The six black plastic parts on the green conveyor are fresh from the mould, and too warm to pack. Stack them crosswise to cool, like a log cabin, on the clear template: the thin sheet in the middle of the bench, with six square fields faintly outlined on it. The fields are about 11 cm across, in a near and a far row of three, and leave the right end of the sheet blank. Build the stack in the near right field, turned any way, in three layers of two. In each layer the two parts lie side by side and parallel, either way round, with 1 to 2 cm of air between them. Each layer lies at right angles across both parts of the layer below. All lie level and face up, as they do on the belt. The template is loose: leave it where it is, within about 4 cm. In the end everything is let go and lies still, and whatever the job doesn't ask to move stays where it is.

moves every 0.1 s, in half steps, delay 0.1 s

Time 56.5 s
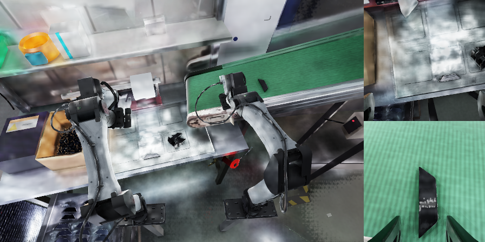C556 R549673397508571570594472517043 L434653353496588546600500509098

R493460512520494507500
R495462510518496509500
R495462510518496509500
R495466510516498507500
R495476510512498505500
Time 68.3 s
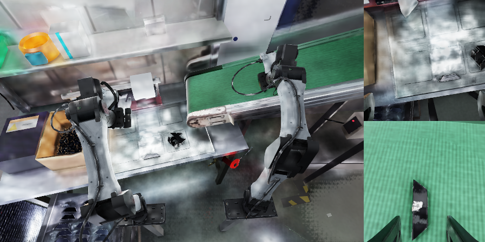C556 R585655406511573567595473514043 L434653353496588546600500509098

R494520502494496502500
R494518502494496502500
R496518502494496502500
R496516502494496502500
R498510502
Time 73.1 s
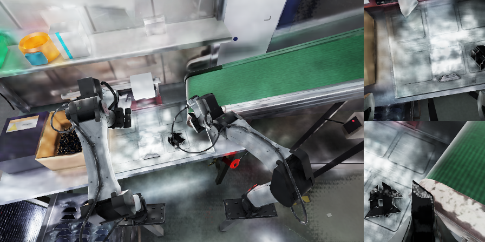C556 R507684376464573558579491560020 L434653353496588546600500509098

R357578472501478524500
R373582475499478524500
R383578478499480524500
R405560487501484524500
R416542495505486522500
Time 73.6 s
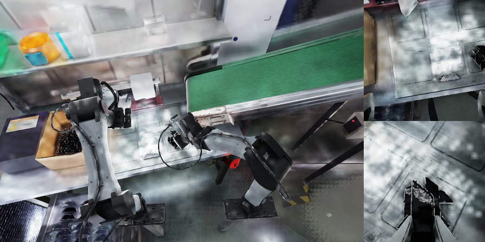C556 R488709368456577547571498570020 L434653353496588546600500509098

R434518506507490522500
R445506511509492523500
R477512509505498510500
R504524506502504498500
R504514506
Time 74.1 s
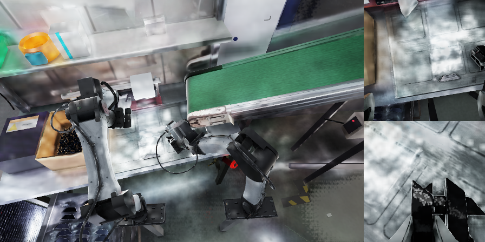C556 R483720367452576544569501572020 L434653353496588546600500509098

R496502506
R490492507
R488490507
R488490507
R488490507
R488490505
R488490505
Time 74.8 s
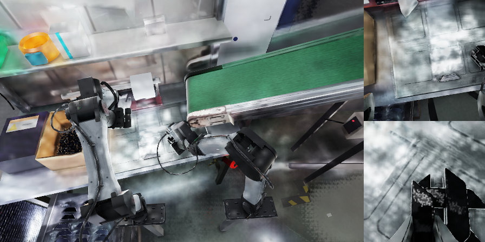C556 R485722367454577544570500572020 L434653353496588546600500509098

R488490505
R492492506
R494492506
R494492506
R494492504
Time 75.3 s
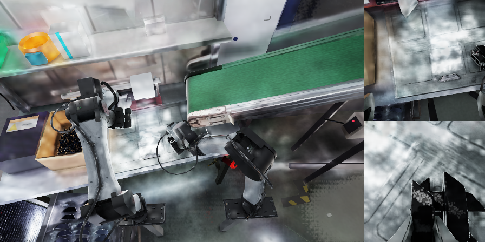C556 R484722368453576545570500571020 L434653353496588546600500509098

R496496502500500502490
hold
R500502498498500500504
hold
R500496498
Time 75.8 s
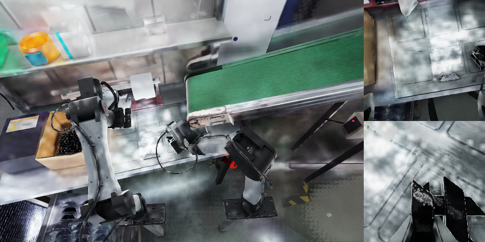C556 R483721369453575546570501571020 L434653353496588546600500509098

R500492496500500500490
R500494496
R500498494498500498504
R500500494
R500504494
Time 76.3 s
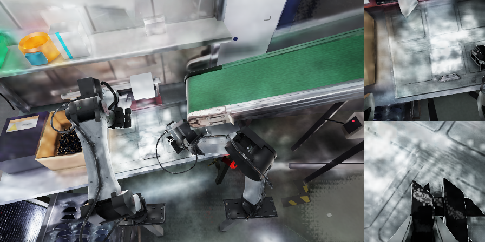C556 R483720369453575546570501571020 L434653353496588546600500509098

R502506492498498498490
R502506492
R502506492498498498504
R502506492
R502506492
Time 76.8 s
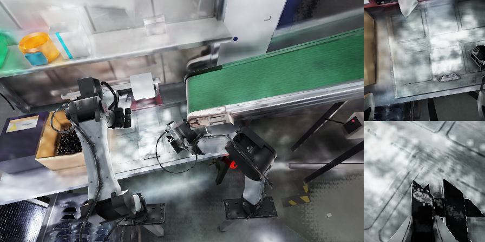C556 R483720369453575546571501571020 L434653353496588546600500509098

R502506492498498498490
R502506492
R502506492498498498504
R502506492
R502506492
